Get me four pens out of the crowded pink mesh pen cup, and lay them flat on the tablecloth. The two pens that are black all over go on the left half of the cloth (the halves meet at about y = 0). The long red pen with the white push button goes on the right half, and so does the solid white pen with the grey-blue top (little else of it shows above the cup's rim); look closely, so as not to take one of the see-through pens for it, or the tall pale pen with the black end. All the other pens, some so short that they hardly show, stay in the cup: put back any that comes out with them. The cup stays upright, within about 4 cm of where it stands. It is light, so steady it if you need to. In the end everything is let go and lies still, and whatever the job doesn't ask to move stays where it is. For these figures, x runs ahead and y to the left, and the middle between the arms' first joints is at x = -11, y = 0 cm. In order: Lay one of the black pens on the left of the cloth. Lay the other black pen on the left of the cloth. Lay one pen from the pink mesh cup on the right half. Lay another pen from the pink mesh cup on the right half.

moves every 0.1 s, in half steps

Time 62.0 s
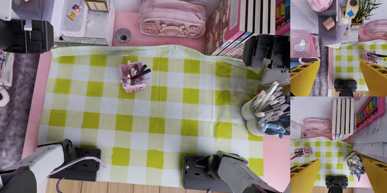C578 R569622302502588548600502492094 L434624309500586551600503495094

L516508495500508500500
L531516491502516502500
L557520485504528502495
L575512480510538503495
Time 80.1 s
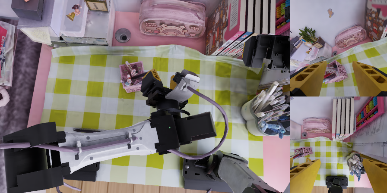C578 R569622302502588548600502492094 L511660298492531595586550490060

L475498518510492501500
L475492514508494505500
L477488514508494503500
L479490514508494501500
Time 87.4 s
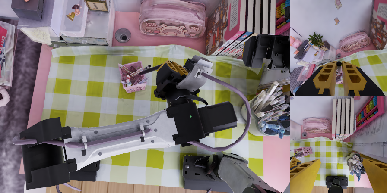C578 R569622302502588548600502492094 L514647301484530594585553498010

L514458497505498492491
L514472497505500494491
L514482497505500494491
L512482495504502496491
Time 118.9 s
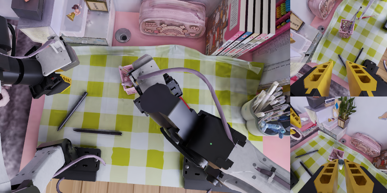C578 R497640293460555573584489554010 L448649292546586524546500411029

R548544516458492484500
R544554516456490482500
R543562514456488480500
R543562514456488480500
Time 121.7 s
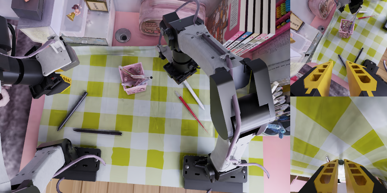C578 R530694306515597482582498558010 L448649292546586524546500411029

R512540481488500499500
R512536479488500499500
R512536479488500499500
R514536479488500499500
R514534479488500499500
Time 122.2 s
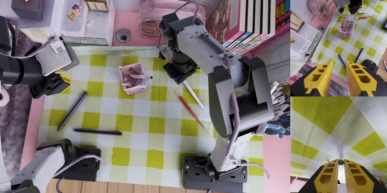C578 R530695306516597481582498558010 L448649292546586524546500411029

R514528477488500499500
R509518483492500501500
R501506494
hold
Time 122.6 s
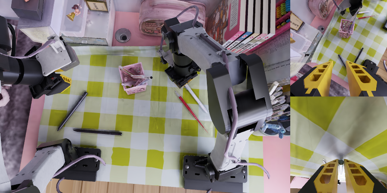C578 R532699304517596477582500558010 L448649292546586524546500411029

R500500500500500502521
R500500500500500500521
R498498498500500500512
hold
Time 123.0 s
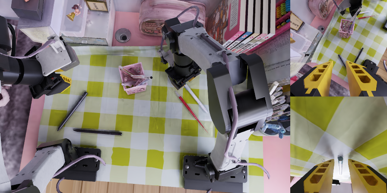C578 R532699304517596477582500558030 L448649292546586524546500411029

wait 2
R498482498
R498466500
R496436502
R493410513506500503500
R488392527514500505500
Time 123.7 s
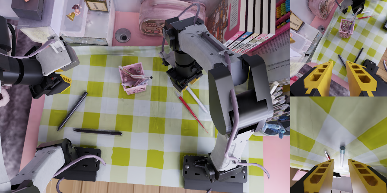C578 R533693300519594471582502558030 L448649292546586524546500411029

R487384531517500507500
R488400527517500507500
R490418523514500505500
R491442517512500505500
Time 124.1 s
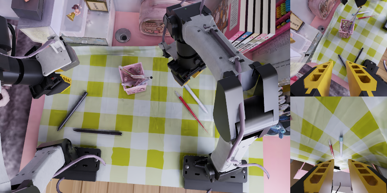C578 R533682302518594472582501558030 L448649292546586524546500411029

R491458517512500505500
R493466515512500505500
R493466515512500505500
R493466515512500505500
R493466515512500503500
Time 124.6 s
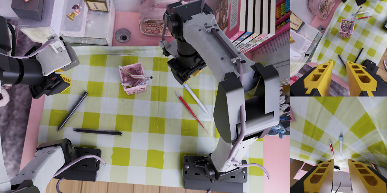C578 R532679303517595474582501558030 L448649292546586524546500411029

R495472512510500503500
R497484506506500501500
R498496500
hold
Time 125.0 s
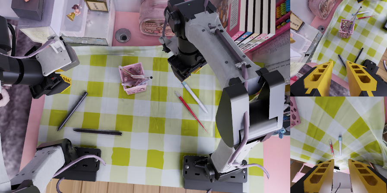C578 R532676304516596478582500558030 L448649292546586524546500411029

hold
hold
hold
hold
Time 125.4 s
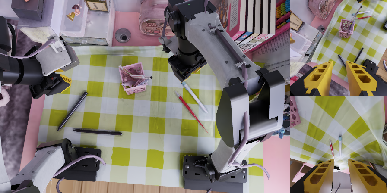C578 R532676304516596477582500558030 L448649292546586524546500411029

hold
hold
hold
hold
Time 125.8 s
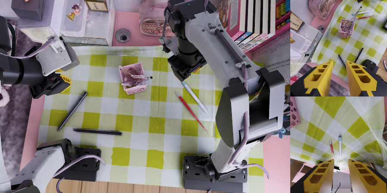C578 R532676304516596477582500558030 L448649292546586524546500411029

hold
hold
hold
hold
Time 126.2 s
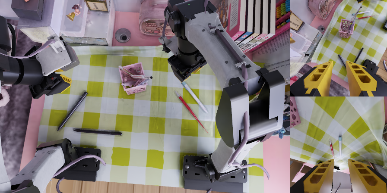C578 R532676304516596477582500558030 L448649292546586524546500411029

done
